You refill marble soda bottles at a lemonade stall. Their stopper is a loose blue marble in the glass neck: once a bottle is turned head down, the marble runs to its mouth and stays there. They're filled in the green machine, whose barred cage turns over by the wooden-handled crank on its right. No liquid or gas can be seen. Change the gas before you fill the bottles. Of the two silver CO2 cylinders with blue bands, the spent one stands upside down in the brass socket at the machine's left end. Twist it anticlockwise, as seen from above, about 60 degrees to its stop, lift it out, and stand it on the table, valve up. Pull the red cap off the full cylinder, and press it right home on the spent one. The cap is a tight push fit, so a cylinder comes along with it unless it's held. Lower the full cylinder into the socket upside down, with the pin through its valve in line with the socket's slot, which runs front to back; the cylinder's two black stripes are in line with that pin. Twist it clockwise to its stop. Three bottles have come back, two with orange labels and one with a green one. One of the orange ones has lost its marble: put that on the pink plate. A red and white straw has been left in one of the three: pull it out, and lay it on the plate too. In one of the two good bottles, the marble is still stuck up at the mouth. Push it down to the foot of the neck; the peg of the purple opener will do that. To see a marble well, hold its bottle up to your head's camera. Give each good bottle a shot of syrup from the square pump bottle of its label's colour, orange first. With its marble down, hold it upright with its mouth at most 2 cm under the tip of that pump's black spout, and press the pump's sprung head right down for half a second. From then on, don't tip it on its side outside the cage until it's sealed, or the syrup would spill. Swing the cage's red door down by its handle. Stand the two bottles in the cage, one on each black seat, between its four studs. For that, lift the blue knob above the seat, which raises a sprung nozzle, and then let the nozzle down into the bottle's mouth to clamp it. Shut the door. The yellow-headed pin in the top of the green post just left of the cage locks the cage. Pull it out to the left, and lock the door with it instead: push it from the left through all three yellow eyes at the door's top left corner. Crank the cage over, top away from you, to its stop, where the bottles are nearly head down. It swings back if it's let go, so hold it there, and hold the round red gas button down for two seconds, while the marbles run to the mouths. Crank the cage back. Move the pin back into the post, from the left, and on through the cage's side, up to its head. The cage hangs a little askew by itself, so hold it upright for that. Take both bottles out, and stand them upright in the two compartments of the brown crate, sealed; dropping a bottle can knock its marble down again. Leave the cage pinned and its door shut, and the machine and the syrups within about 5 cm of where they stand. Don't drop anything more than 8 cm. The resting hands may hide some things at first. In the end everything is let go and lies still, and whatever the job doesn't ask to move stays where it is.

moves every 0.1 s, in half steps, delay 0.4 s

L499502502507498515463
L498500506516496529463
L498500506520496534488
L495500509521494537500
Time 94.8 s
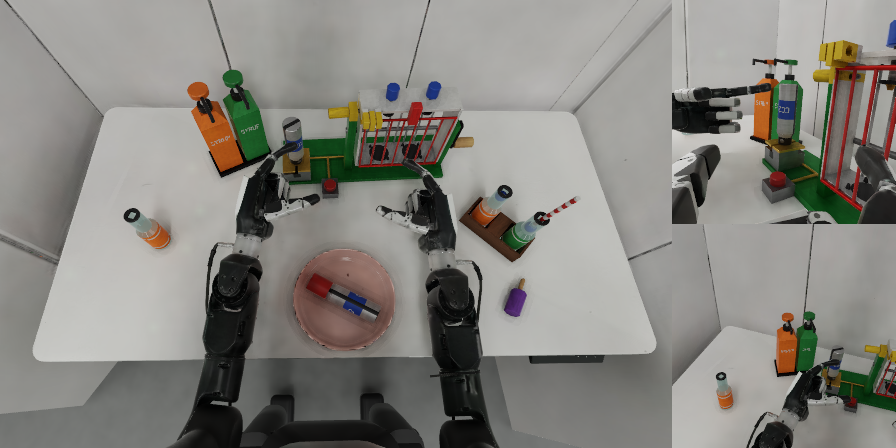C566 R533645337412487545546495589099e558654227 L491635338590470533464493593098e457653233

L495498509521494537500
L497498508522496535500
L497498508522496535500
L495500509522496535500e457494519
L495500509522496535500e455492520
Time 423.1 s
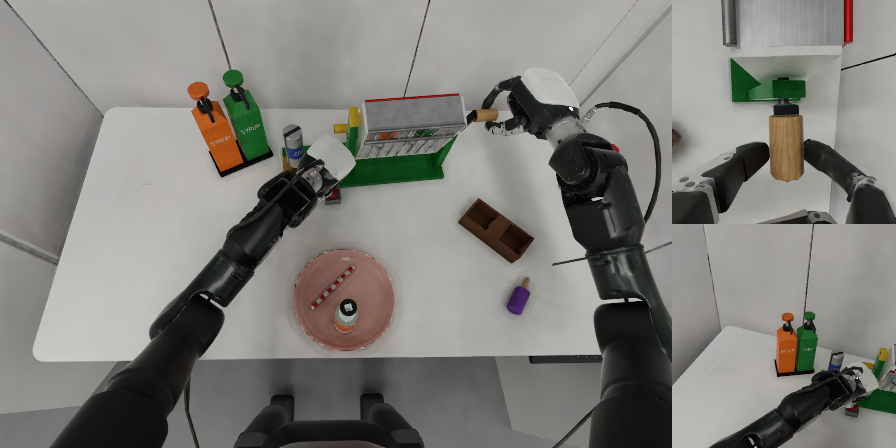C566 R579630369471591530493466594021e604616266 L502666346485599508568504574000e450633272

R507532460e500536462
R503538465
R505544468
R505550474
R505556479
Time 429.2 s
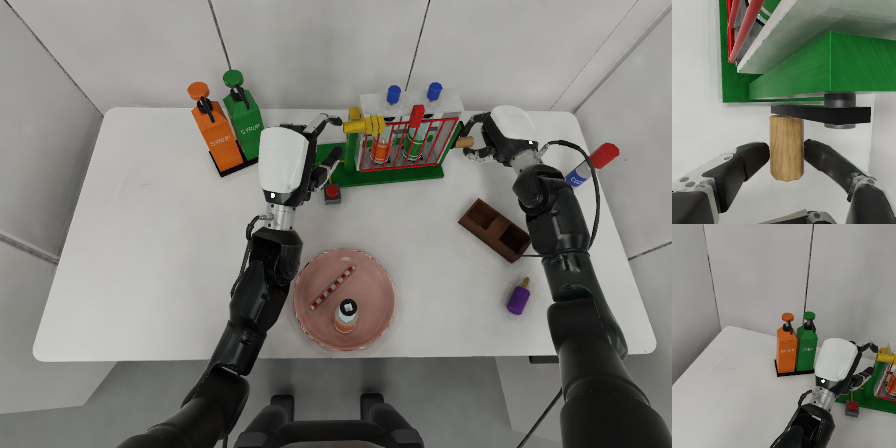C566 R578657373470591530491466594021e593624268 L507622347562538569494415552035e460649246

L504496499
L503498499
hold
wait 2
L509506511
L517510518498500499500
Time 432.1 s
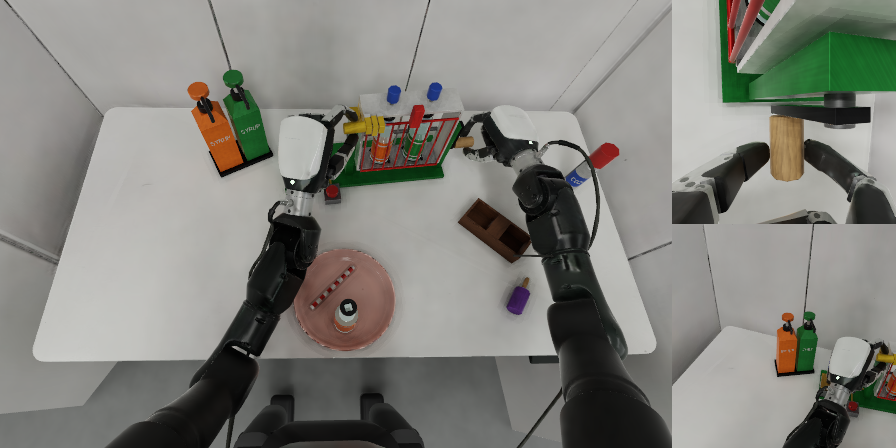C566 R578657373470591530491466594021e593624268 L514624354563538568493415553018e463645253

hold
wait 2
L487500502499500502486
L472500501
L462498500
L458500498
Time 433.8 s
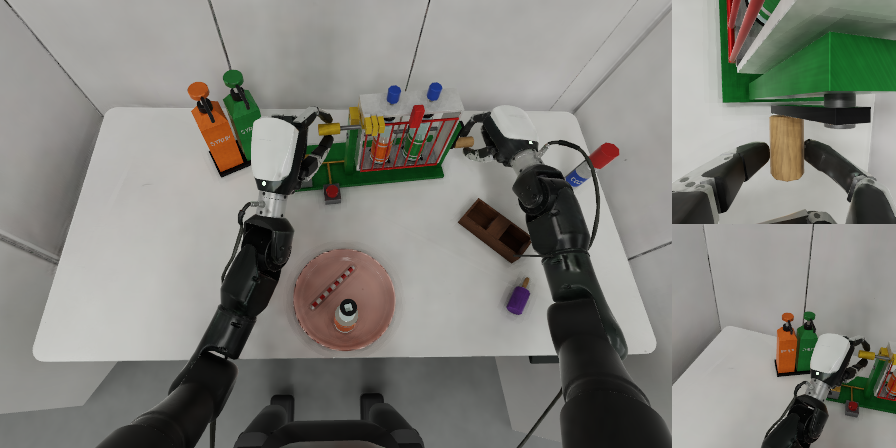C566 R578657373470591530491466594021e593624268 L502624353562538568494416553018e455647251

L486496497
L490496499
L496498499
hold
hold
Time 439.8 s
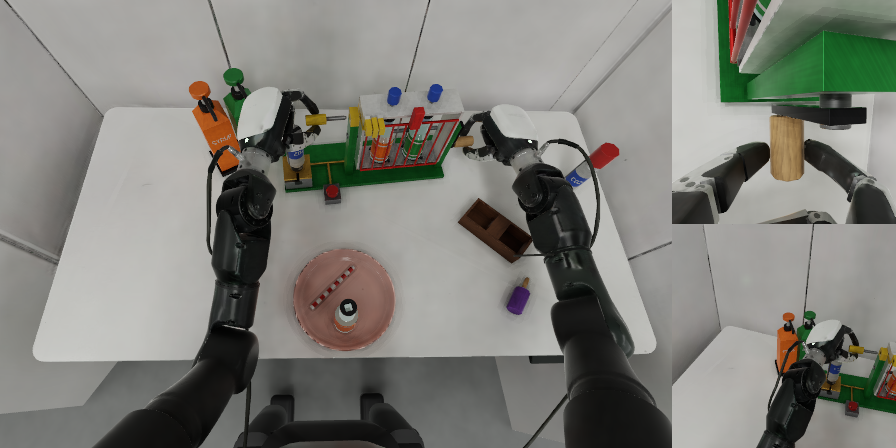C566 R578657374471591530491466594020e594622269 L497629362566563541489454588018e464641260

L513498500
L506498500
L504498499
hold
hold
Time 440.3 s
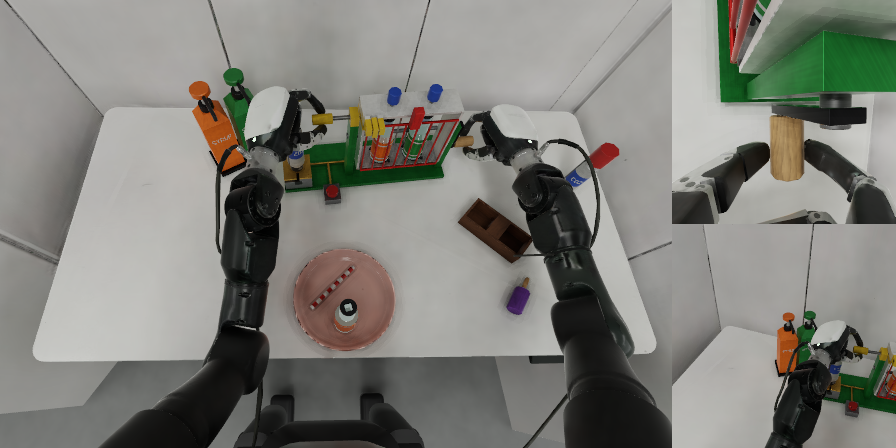C566 R578657374471591530491466594020e594622269 L500629363566563541489454588018e468640260

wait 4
L510500501
L518500502
L523500501
L523500501
L516500501
L515500501
L515500501
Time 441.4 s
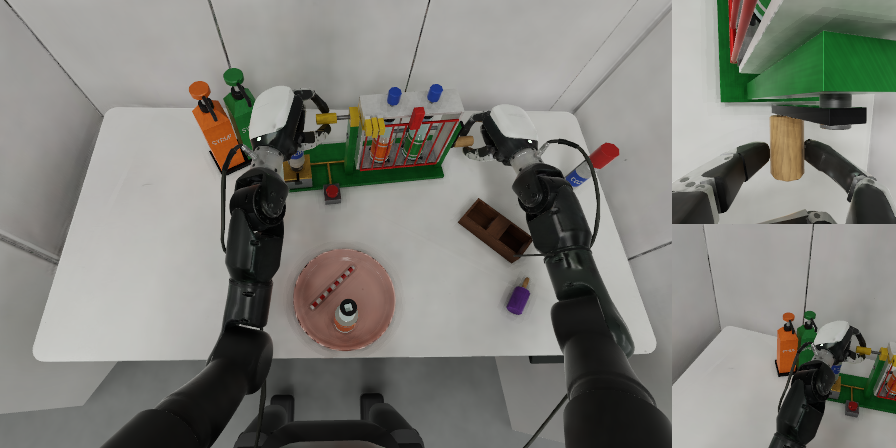C566 R578657374471591530491466594020e594622269 L502629363566563541489454588018e470639260

L515500501
L516500501
L516500501
L515500501
L508500501
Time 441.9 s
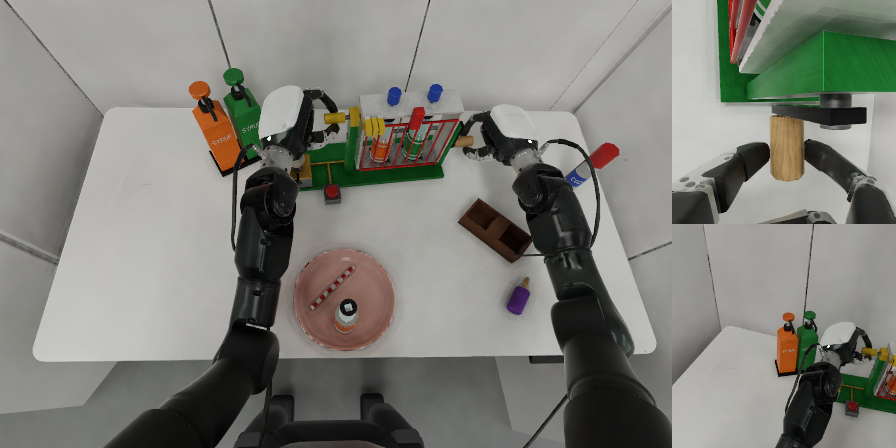C566 R578657374471591530491466594020e594622269 L506629363566563541489454588018e472638261

L506500500
L506500500
L504500499
L504500499
L504500499
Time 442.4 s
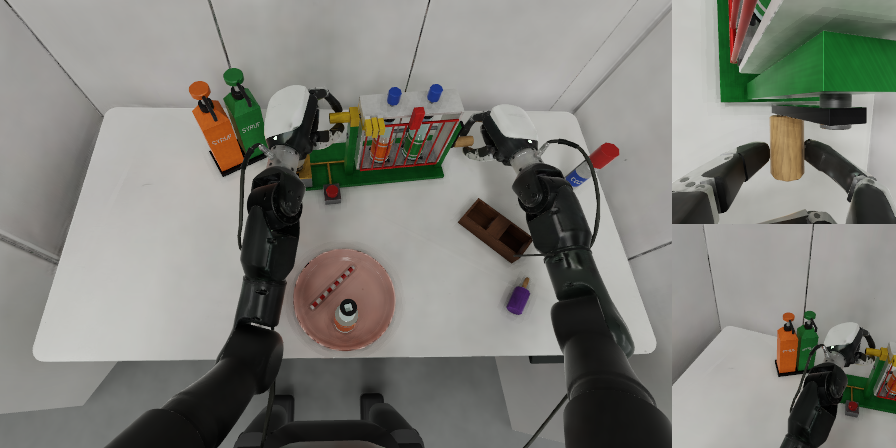C566 R578657374471591530491466594020e594622269 L508629364566563542488454588018e473638261

L504500499
L504500499
L504500499
L504500499
L504500499
L504500499
L504500499
R500500500500500500533 L504500499500500500528
R500500500500500500533 L504500499500500500528
R502500501500500500519 L504500499500502500517
R502500501500500500506 L498500499500500500506
L494502500
L494502500
L496502501
R506486494 L487492494
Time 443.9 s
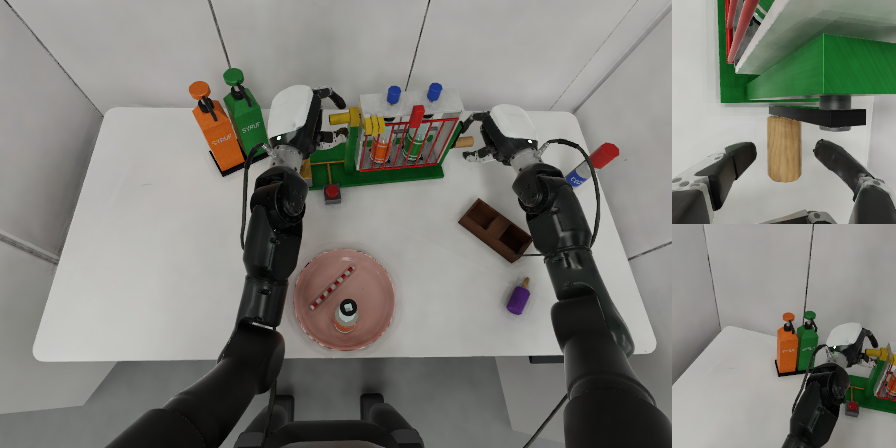C566 R578657374471591530491466594041e594622269 L509629364566562541489454588034e474638261

R510470489 L479480487
R518452485 L465468479
R525442481 L455464478
R522462486 L467476486
R513486494 L482490496e503502497
R505502498 L494502498e508500496
R501506496 L496504499
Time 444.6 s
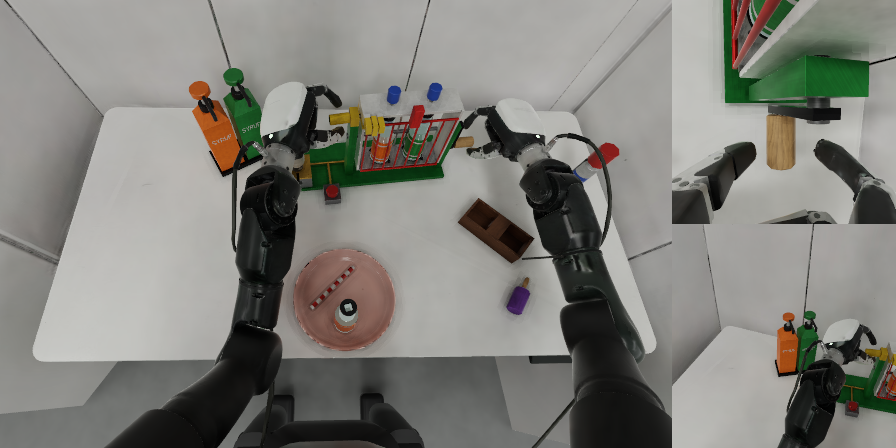C566 R579649371470590530490466593042e597621267 L505624360567562540490454588034e473638260

R501504498 L503502499
R501504498
hold
hold
hold
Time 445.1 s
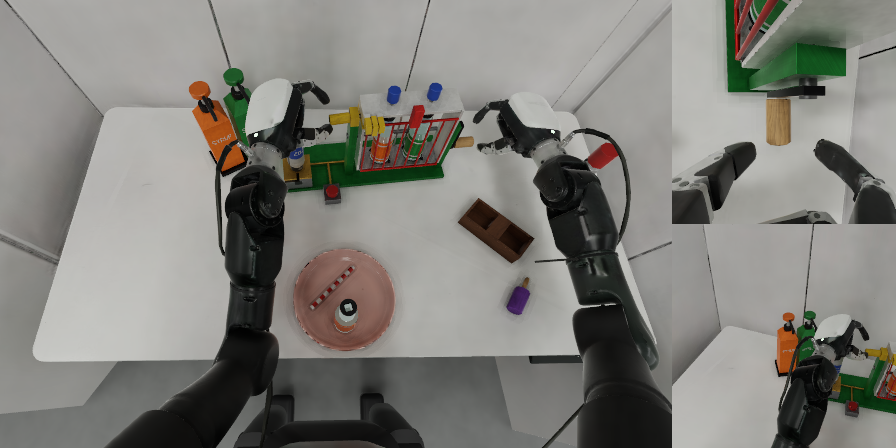C566 R582646371471590532491464593042e600620266 L502622360566562542488453587034e472639260

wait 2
R498478499512494489496
R497456497524488479500
R494444494530486474500
R494442492530484474500
R489446488528482474500
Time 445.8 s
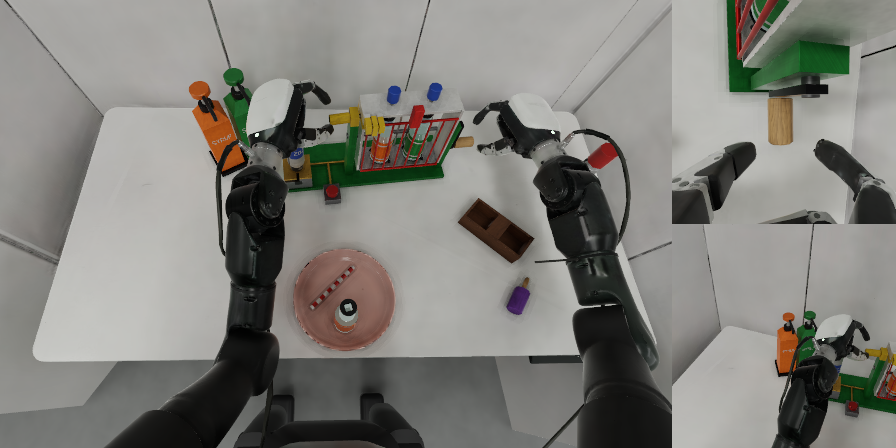C566 R581646371471590532490464593042e600620265 L502622360566562542489453588035e472639260

R487446487528482474500
R486446487528482474500
R482450483528482474500
R479454482526480473500
R477456480524480474500
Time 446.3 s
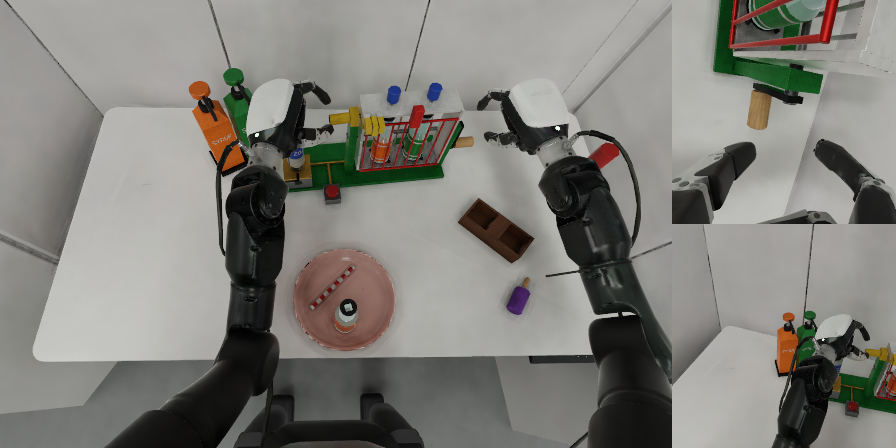C566 R579633370485585550471448580042e605619262 L502622360566562542489453588035e472639260

R475460481524478472500e530468493
R471462480524478472500e532462494
R470472477523478470500
R465468478523478470500
R463474479520478471500
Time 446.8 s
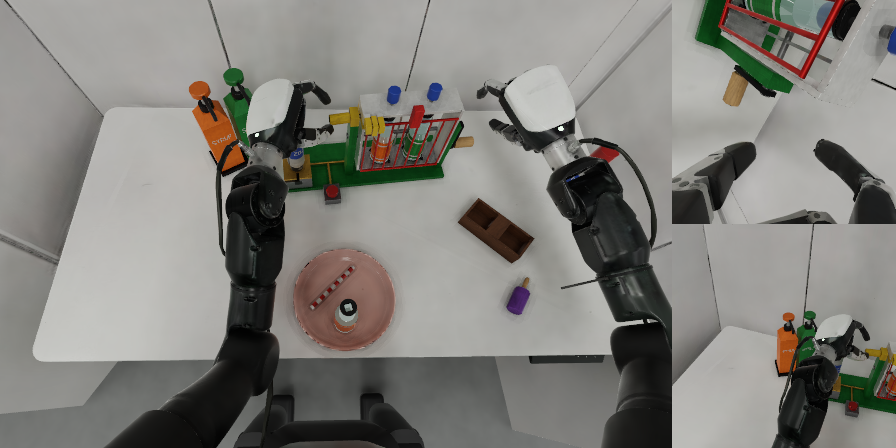C566 R575621366494574567448441561042e610616259 L502622360566562542489453588035e472639260

R459478478520476471500
R457482477519476470500e518458508
R457486479519476470500e517454512
R459488484519476469500
R456490485519476470500
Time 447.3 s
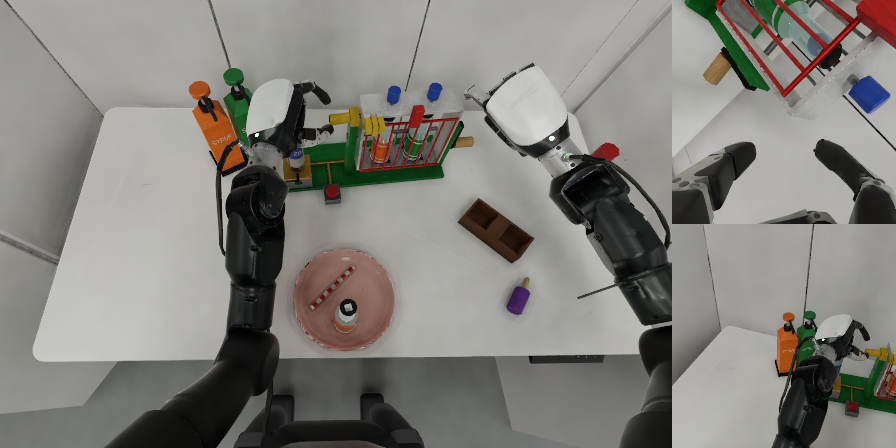C566 R567614361499561579424448539042e615610258 L502622360566562542489453588035e472639260

R455494484519476470500
R453498484517476470500
R452500486517476470500e500460525
R454500486517476470500e499456527
R455500491519476469500
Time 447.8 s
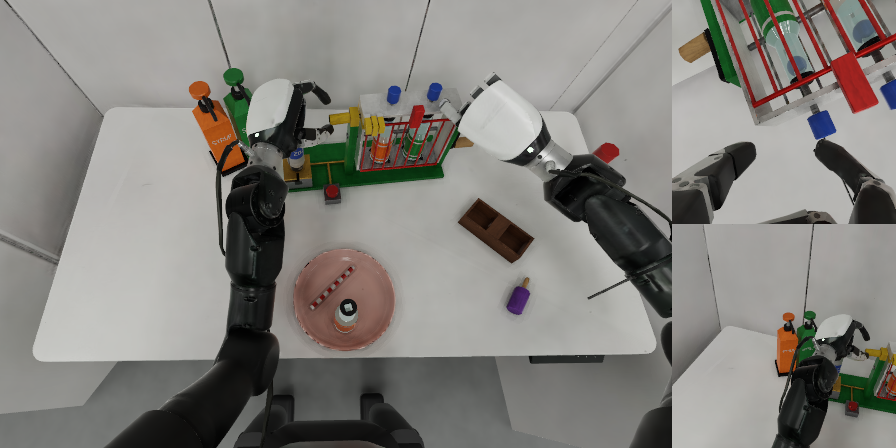C566 R556612357497548587408465516042e617602261 L502622360566562542489453588035e472639260

R455500495519476470500
R469500498510486482500
R481504512503494492500
R490508522502496494500e485482525
R492510525501496496500e483482526
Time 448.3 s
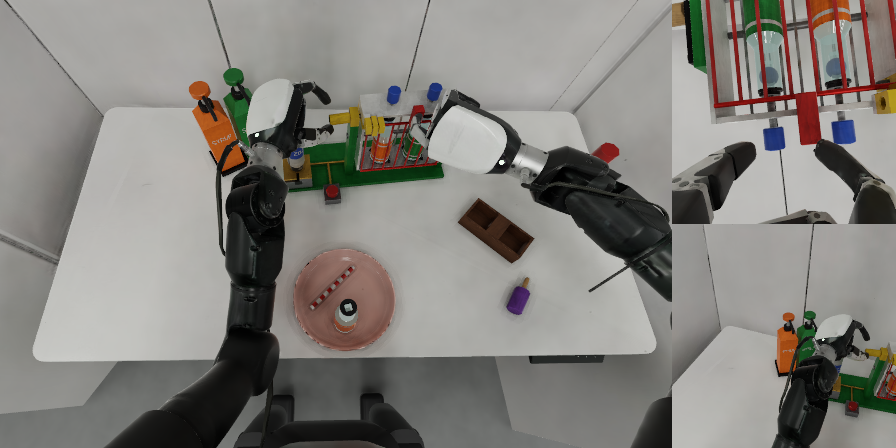C566 R545613354491536593401491494042e616596266 L502622360566562542489453588035e472639260

R492506523
R495502515
R494502511
R495502513
R497502516
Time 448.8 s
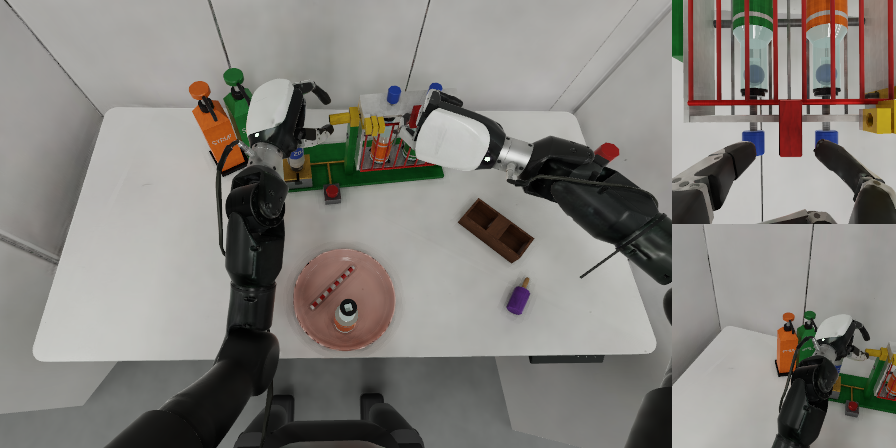C566 R542615357489534593401498489042e613593271 L502622360566562542489453588035e472639260

R497504516e488488515
R495504513e491486514
R497502508
R497496503
R497496501
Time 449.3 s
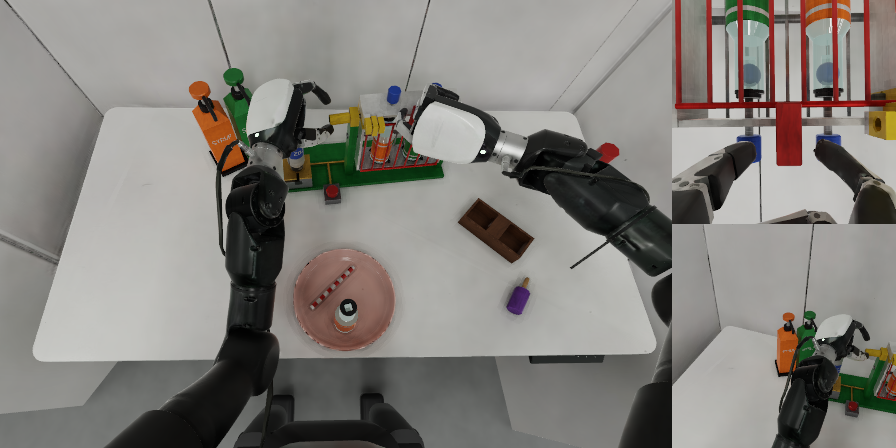C566 R541616360489534593401497489042e611593273 L502622360566562542489453588035e472639260

hold
hold
hold
R500498500501498498492
R500500500501498498492
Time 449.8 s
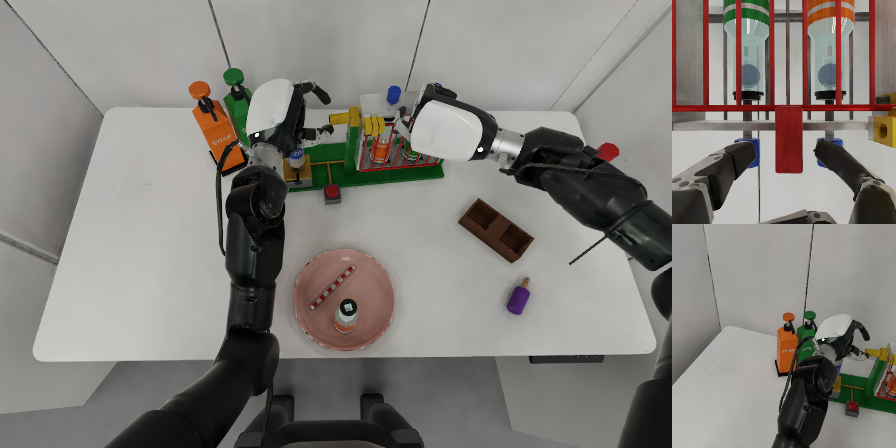C566 R541617361489534593401498489042e610592275 L502622360566562542489453588035e472639260

R500500500500500500484
R500502500500500500484
R500502500501500498485
R502500501500500500488
R502500501500500500491
R502502501500500500495
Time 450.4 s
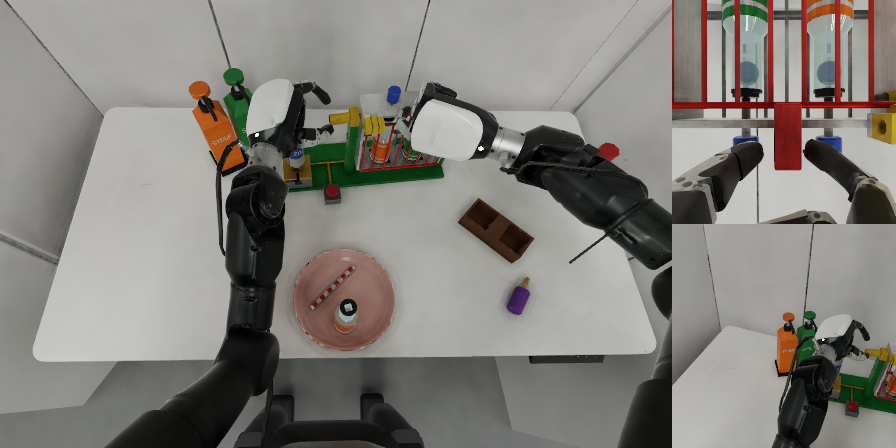C566 R540616361488533593401498488024e610592275 L502622360566562542489453588035e472639260

R502502501500500500495
R502500501500500500495
hold
hold
hold
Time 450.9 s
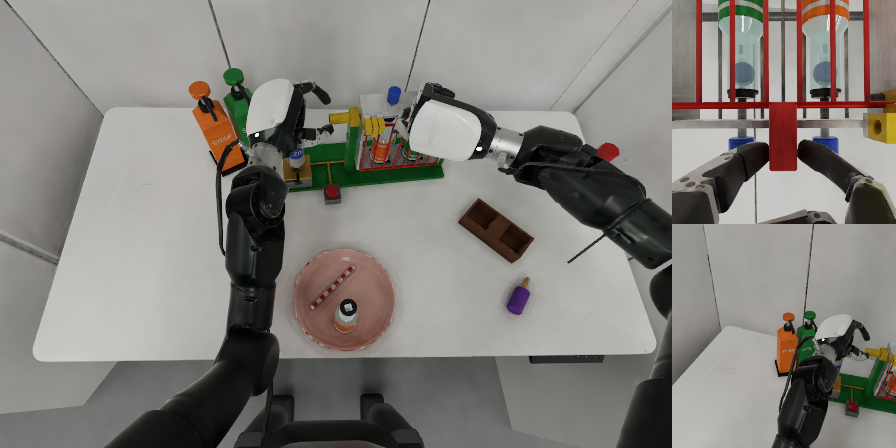C566 R540616361487534593401498487017e610592275 L502622360566562542489453588035e472639260

R503500486
R505502474
R505504455
R507510443
R509518429
R510526423
R508526429
R509534431
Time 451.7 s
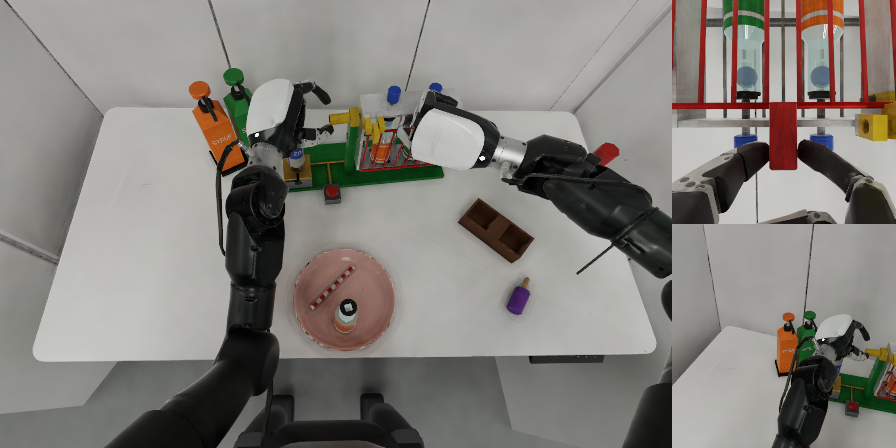C566 R541616355487533594401498487017e613592271 L502622360566562542489453588035e472639260

R509542429
R508546427
R509556429
R508562433
R507566437
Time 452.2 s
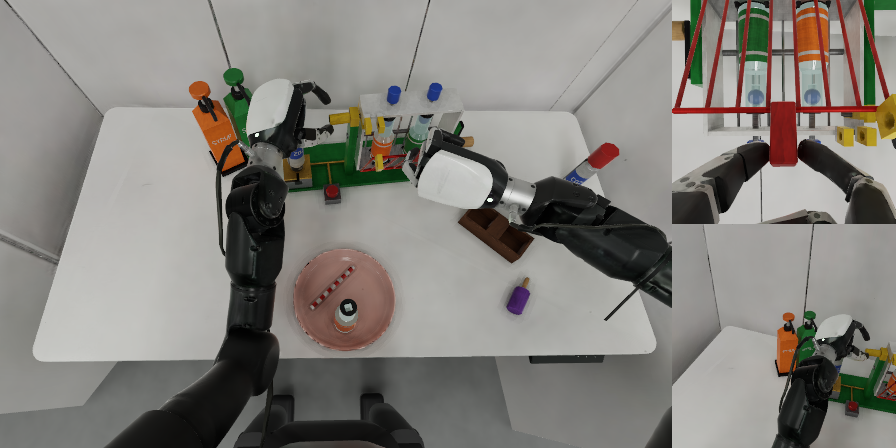C566 R542621342487532594401497487017e620593262 L502622360566562542489453588035e472639260

R507576441494500498490e505546453
R506584445492500497490e500556451
R507586449492502499490
R508590458492502499490
R506590464492502499490
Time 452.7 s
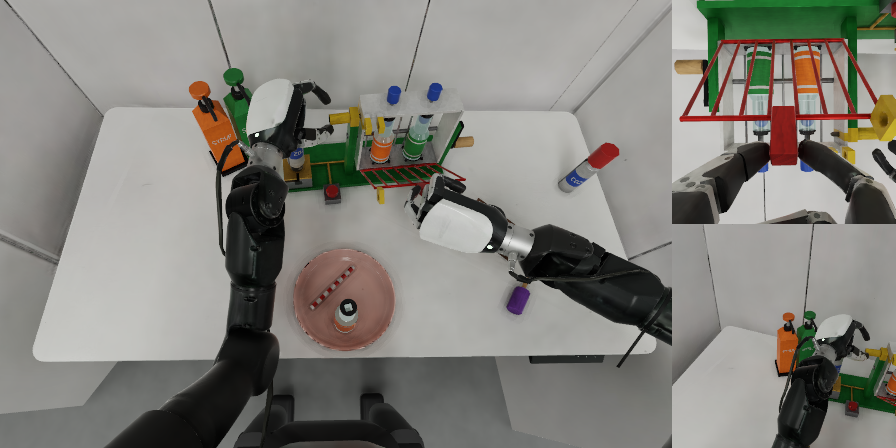C566 R544632327486529595401498486017e623600252 L502622360566562542489453588035e472639260

R506588470492502499490e481562462
R504580476494502500490e477564462
R503570484494502500490
R501558490494502498490
R502534494
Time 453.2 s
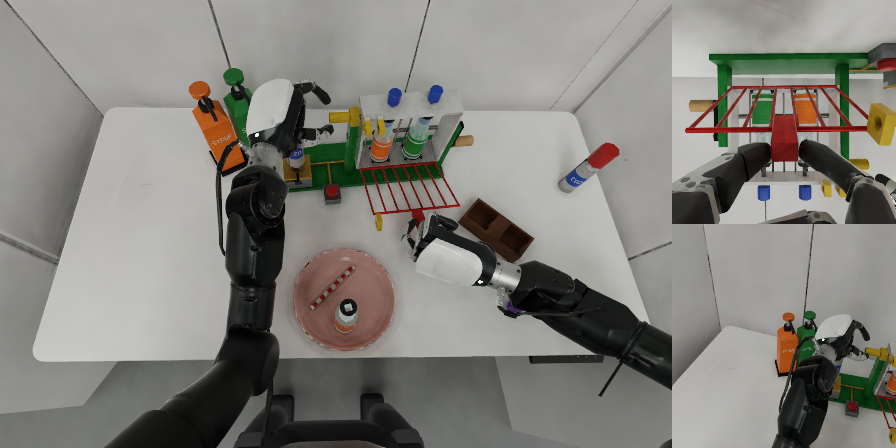C566 R545646320486530594401498486017e622609245 L502622360566562542489453588035e472639260

R501528498e484534478
R501526498e481536475
R503528499
R501520498
R499518497
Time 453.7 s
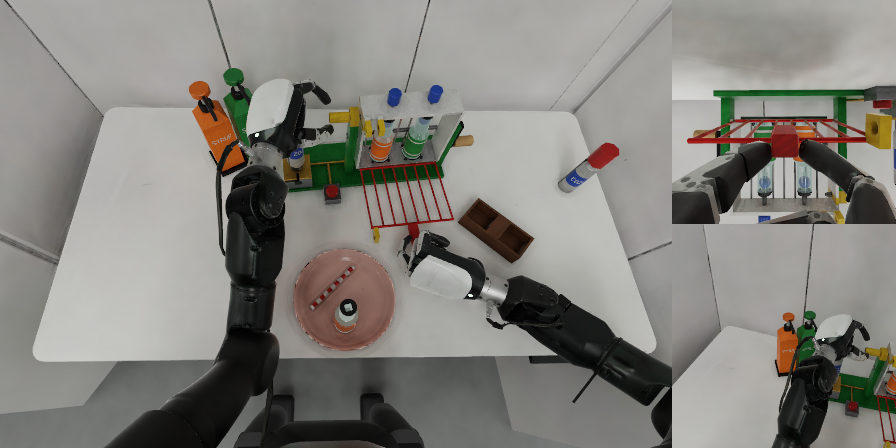C566 R546658318487532594401498486017e619618241 L502622360566562542489453588035e472639260

R499520497e484524484
R501520498e482528483
R500520500
R501514498
R499508497
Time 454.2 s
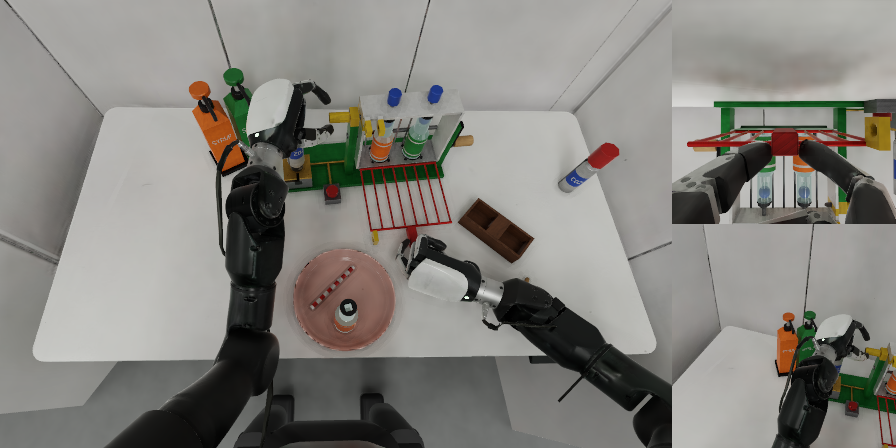C566 R546662318487532594401499487017e616623238 L502622360566562542489453588035e472639260

R501504498
R499504497
R501504498
R499504497
R499504497
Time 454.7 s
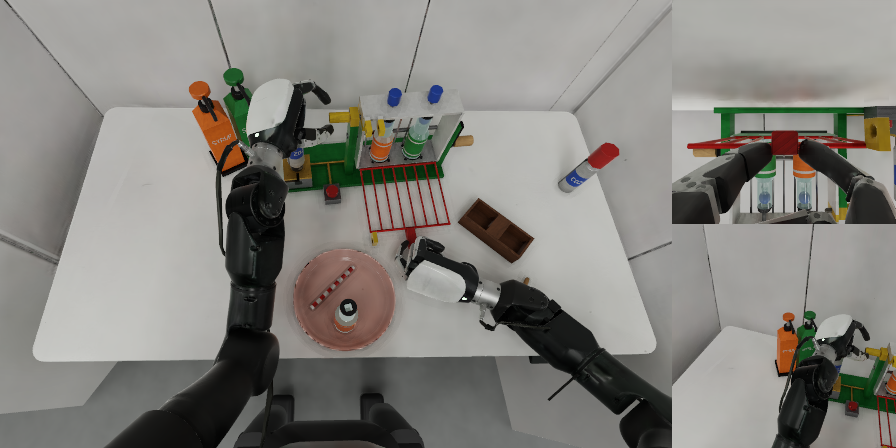C566 R546664318487533594401498487017e614626236 L502622360566562542489453588035e472639260

R499504497
hold
R500502500500500500523
R500500500500500500523
R500500500500500500513
R499496502500500500505
R499496502
R499496502
R499496502
R500484487
R503472472
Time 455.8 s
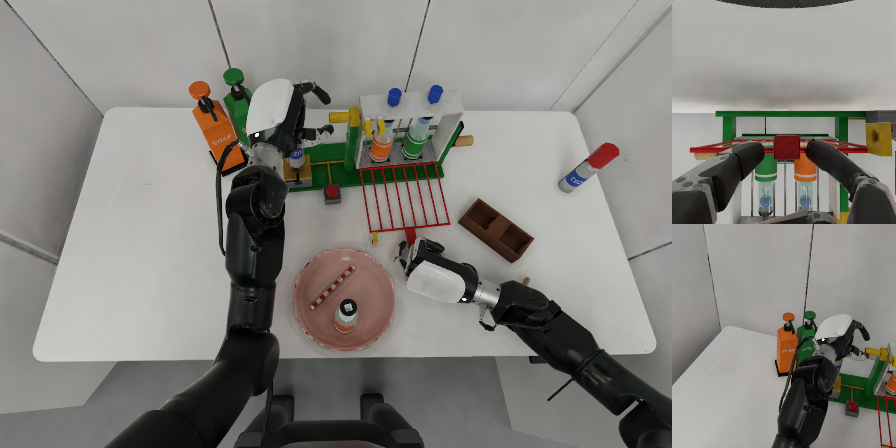C566 R546665318488534593401499488028e614626235 L502622360566562542489453588035e472639260

R506458451
R510450440
R508466458e522482459
R505488480e506498477
R504500495
hold
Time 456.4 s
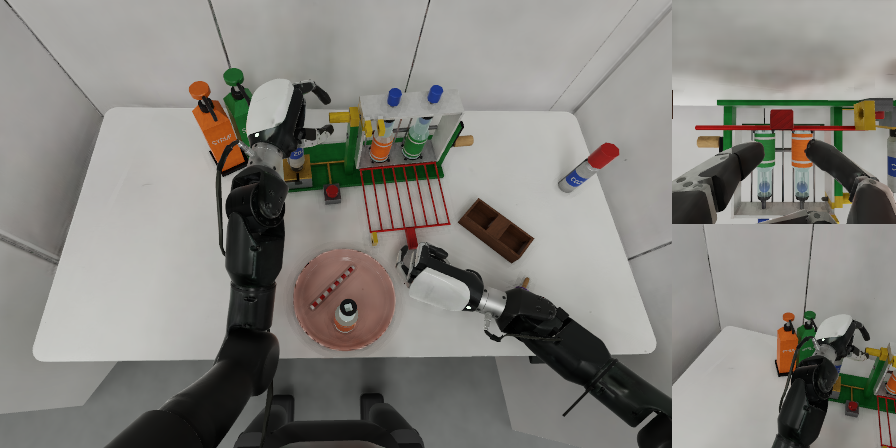C566 R546659312487533594401499487028e617623232 L502622360566562542489453588035e472639260

hold
hold
hold
R499494516504502501527 L519478500508508513505
R500486536508506503527 L540456501515516524505
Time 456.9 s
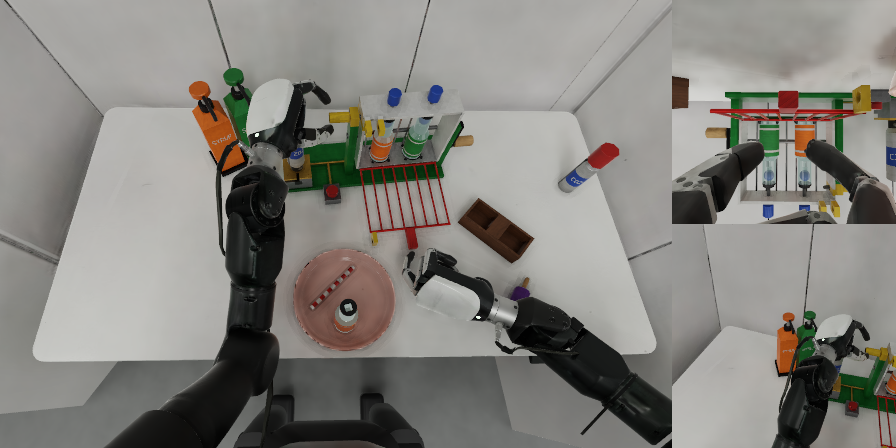C566 R547656309488534593401499488028e620621228 L502622360566562542489453588035e472639260

R500488530506504502514 L534460501512514519500
R503484535506504500505 L530454504516512520500
R505482542508506501500 L535452503518516527500
R503478552510508501500 L539450503519518532500
R503478554510510501500 L544446502520520534500
R503476554510510501500 L541458504520518534500
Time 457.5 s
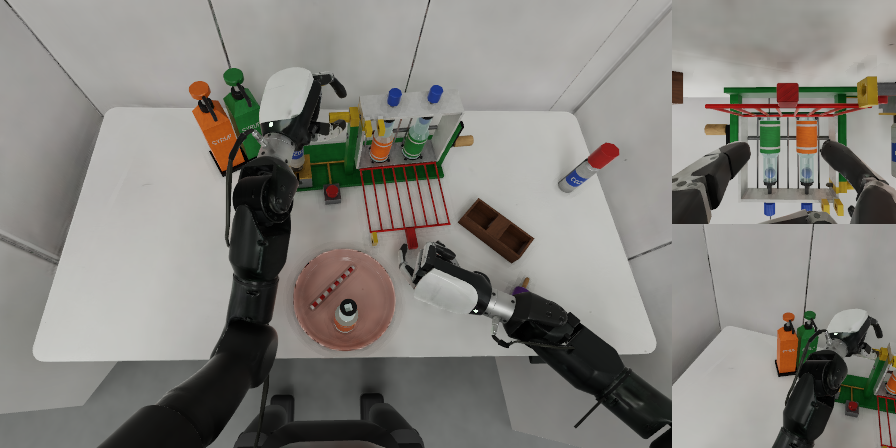C566 R547655312490532594401498490051e618622230 L508617359562567541501447585036e471636264

R503474552510508501500 L541466504520518534500
R503474552511508499500e480516523 L541478504517518536500
R505476554511508499500e478516522 L539482503517518537500
R503478554509508503500 L539486503517518537500
R503478552508508501500 L539490505517518536500
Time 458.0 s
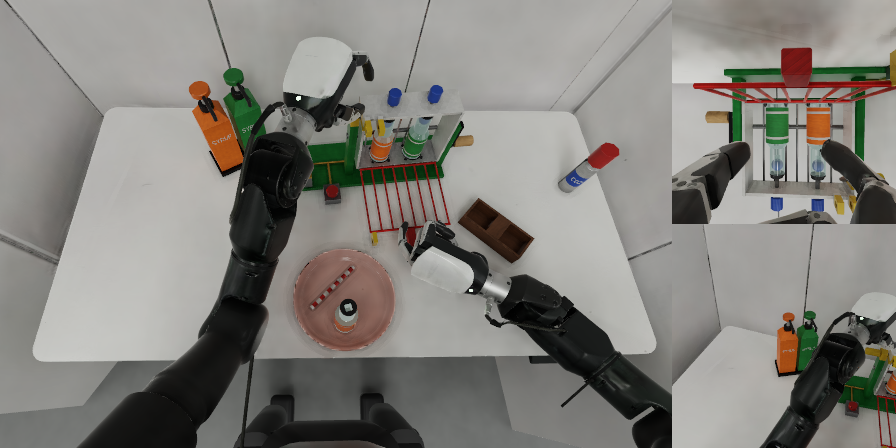C566 R547651322495526596400498495051e616624235 L518608359550575543528438574036e468631271

R503478552508508501500 L539494503516518535500e479456537
R501474551510508501500 L537496502515516537500e481452538
R503476552511508499500 L535494503517516537500
R503474552510508501500 L537492504517518536500
R505478554508508501500 L537496504517518536500
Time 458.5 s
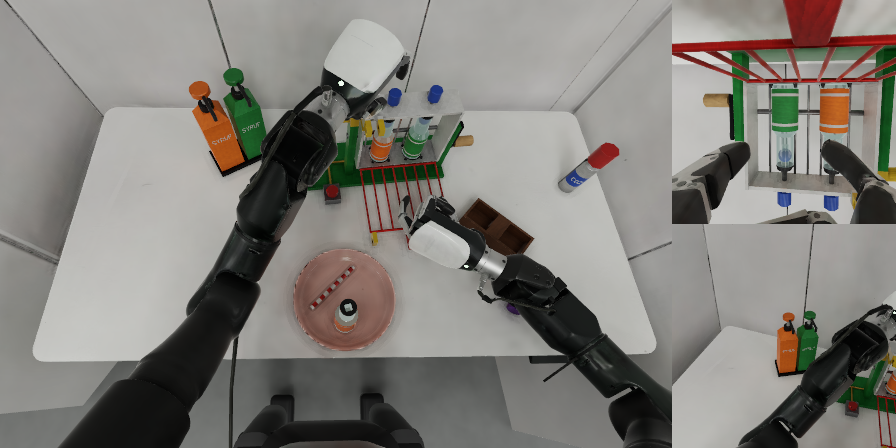C566 R548646333500519598400498501051e611627240 L528606359534582547557443559036e465623279

R502484556508508501500 L535498503517518536500
R500494555506504500500 L533500503517518536500e493436533
R498500554 L532500505517518536500e493430533
R498504554e461508540 L526502511519516538500
R497504552e460508537 L523502512516516535500
